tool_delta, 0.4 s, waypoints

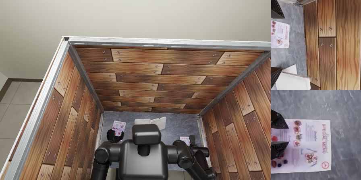R 542 1595 239, 1 98 21, 100 1 -6, 29. L -160 1360 364, 16 61 77, 98 -2 -18, 103. Camera 1630, 1 86 51, 100 -1 0

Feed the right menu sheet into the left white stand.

R599594496499496499501
